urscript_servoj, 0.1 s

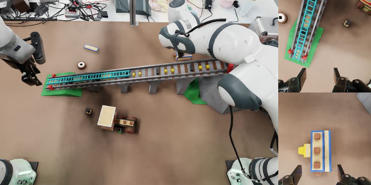R joints 45 54 -28 -76 9 121 104, 677 -273 56, 4 -26 -96, -99 -13 -1, 72. L joints -6 -28 -14 -150 -7 122 55, 363 399 252, 0 0 -100, -94 -35 0, 57. Camera -1 -5 847, 45 -3 -89, 0 -100 3
servoj([0.7882, 0.9420, -0.4910, -1.3245, 0.1534, 2.1157, 1.8145]) # right
rq_move(47) # right
servoj([-0.1093, -0.4954, -0.2380, -2.6131, -0.1246, 2.1341, 0.9658]) # left
rq_move(90) # left

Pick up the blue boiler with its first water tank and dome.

servoj([0.7752, 0.9622, -0.4825, -1.3441, 0.1682, 2.1544, 1.7990]) # right
